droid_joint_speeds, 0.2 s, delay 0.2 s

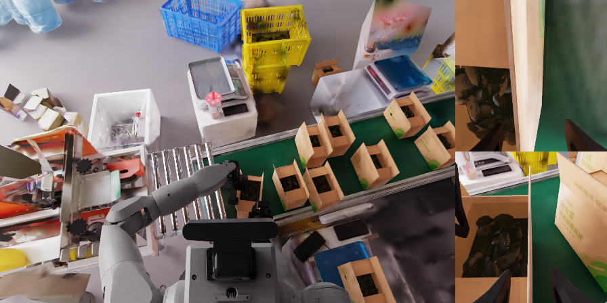R joints 26 -14 22 115 -18 -16 -36, 426 -138 154, 90 -11 -43, -14 -99 -3, 35. L joints 47 27 -76 -89 -45 -36 69, 506 -41 139, -1 -18 -98, 13 98 -18, 51. Camera 23 3 1418, 47 0 -88, -1 -100 -1

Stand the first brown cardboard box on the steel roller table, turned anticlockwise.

[0.00, 0.00, 0.00, 0.00, 0.01, 0.00, -0.01, 0.61, 0.00, 0.00, 0.00, 0.00, 0.00, 0.00, 0.00, 0.44]
